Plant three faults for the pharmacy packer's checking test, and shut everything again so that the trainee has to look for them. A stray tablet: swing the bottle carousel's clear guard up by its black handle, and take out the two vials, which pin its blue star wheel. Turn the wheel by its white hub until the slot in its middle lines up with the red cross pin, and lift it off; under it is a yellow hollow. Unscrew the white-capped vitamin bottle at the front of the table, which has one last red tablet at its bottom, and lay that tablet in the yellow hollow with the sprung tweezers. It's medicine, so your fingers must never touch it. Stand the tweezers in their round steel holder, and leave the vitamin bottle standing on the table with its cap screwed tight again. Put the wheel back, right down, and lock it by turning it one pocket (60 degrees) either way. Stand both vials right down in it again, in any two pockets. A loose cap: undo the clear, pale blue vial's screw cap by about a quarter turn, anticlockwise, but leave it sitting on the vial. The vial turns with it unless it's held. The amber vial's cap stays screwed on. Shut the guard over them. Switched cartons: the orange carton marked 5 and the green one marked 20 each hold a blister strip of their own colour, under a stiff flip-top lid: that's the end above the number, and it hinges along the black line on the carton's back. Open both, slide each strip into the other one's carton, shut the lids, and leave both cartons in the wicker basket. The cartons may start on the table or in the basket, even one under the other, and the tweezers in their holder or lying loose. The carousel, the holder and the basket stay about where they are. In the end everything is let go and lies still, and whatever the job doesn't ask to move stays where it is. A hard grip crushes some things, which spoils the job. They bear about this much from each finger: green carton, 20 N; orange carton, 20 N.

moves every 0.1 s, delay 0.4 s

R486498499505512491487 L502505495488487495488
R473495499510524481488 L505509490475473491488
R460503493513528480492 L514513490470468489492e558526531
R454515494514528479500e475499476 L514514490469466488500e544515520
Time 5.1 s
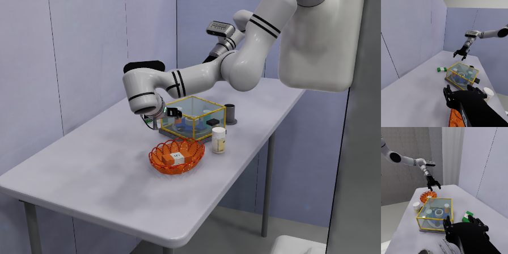C523 R499621613442549435424497565064e582569627 L481622550510550586599491493065e526571489

R457529494513525481500e466491485 L511512489470468490500
R461536497513521483500 L508512486470469490500
R476540498510516486500 L507510485472468489500
R482531495508510491500 L506508487475468490500
R492518497504505495500e486490503 L506508488484464490500
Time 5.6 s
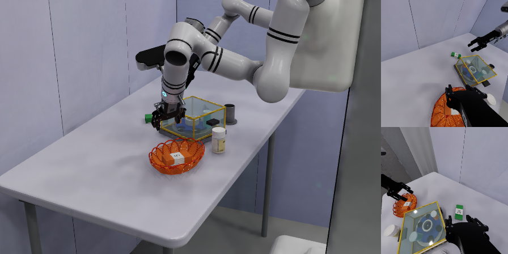C523 R483626612443577471462507592053e578572616 L483627546487583555587483546054e541578497

R496503497e496495512 L506507489491461491500
R498498503 L507508489496459491500
R500500503 L507508490498458492500
L508509490499458492500
Re501497512 L509509490499458492500
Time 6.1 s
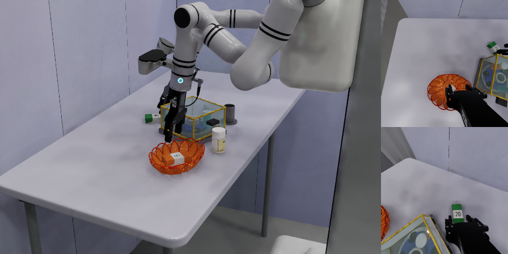C523 R474640611455589493484500599053e564566612 L488633538489599506528497596054e534575504

Re501497512 L506505494499477495500
R500500503 L502501499500495498500
hold
R501501498
hold
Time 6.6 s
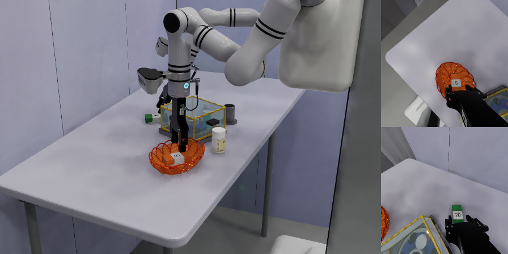C523 R474640611455589493484500599053e564565615 L491637533499600500463500593054e532574506

hold
hold
hold
hold
R500502499 L500502500
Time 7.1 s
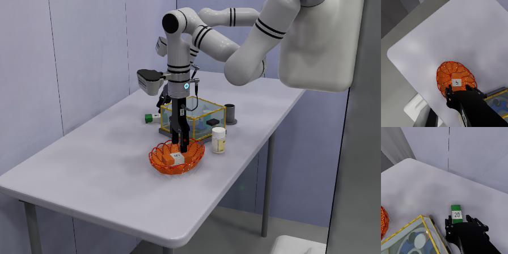C523 R474640612455589493484500599053e564564616 L491637533500600500461500592054e531574507

R499504499 L500504500
R499505499 L500505501
R498505498e498496508 L501506501e495500488
R498504497499501500500e498495510 L501506502e493499485
R497503501 L499506499
